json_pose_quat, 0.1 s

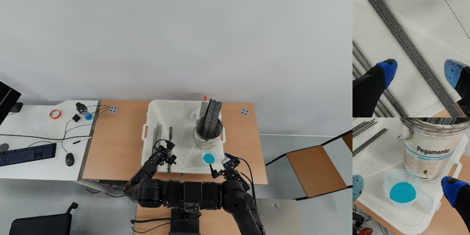R 222 -160 193, 80 45 -40, 52 -85 7, 93. L 285 117 50, 40 -27 -87, -59 -81 -2, 58. Camera -81 45 1240, 47 3 -88, 4 -100 -1
{"right": {"position": [0.222, -0.160, 0.193], "rotation": [0.119, -0.801, -0.246, -0.534], "gripper": 0.093}, "left": {"position": [0.285, 0.117, 0.050], "rotation": [0.069, 0.920, -0.301, 0.241], "gripper": 0.058}}

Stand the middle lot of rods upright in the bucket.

{"left": {"position": [0.306, 0.116, 0.047], "rotation": [0.054, 0.949, -0.223, 0.217], "gripper": 0.052}}
